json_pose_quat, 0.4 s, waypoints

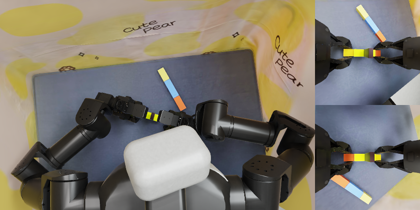R 204 -29 15, 14 41 -90, 94 -33 0, 33. L 240 84 15, -15 -40 -91, -94 33 1, 33. Camera 172 6 1255, 8 0 -100, -5 -100 0
{"right": {"position": [0.204, -0.029, 0.015], "rotation": [0.128, -0.795, -0.566, -0.179], "gripper": 0.033}, "left": {"position": [0.240, 0.084, 0.015], "rotation": [0.179, 0.566, -0.795, 0.123], "gripper": 0.033}}

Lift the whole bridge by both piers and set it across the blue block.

{"right": {"gripper": 0.018}, "left": {"gripper": 0.017}}
